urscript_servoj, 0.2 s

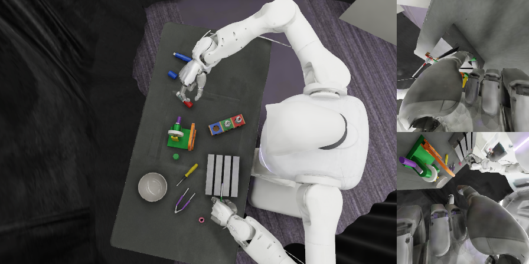R joints 105 -56 -30 84 -54 4 32, 476 -138 229, -18 75 -64, -97 -26 -2, 20, tips -49 -74 197, -47 -102 194, -28 -72 101, -7 -73 95, 13 -82 86. L joints 102 -96 -48 120 -99 -9 -6, 284 267 48, 2 -34 -94, 100 8 0, 5, tips -42 82 189, -43 95 189, -26 75 101, -7 77 96, 12 80 85. Camera 393 244 1402, 3 -20 -98, -99 -14 0
servoj([1.8307, -0.9697, -0.5226, 1.4626, -0.9429, 0.0658, 0.5663]) # right
rq_move(201) # right
set_thumb([-0.049, -0.074, 0.197]) # right
set_index([-0.047, -0.102, 0.194]) # right
set_middle([-0.028, -0.072, 0.101]) # right
set_ring([-0.007, -0.073, 0.095]) # right
set_little([0.013, -0.082, 0.086]) # right
servoj([1.7885, -1.6691, -0.8374, 2.1023, -1.7306, -0.1593, -0.1046]) # left
rq_move(241) # left
set_thumb([-0.042, 0.082, 0.189]) # left
set_index([-0.043, 0.095, 0.189]) # left
set_middle([-0.026, 0.075, 0.101]) # left
set_ring([-0.007, 0.077, 0.096]) # left
set_little([0.012, 0.080, 0.085]) # left

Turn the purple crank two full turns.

servoj([1.7626, -0.8941, -0.5237, 1.4217, -0.9108, -0.0311, 0.4871]) # right
rq_move(193) # right
set_thumb([-0.048, -0.075, 0.197]) # right
set_index([-0.047, -0.101, 0.194]) # right
servoj([1.8346, -1.7273, -0.7533, 2.1778, -1.7025, -0.0234, -0.1210]) # left
rq_move(255) # left
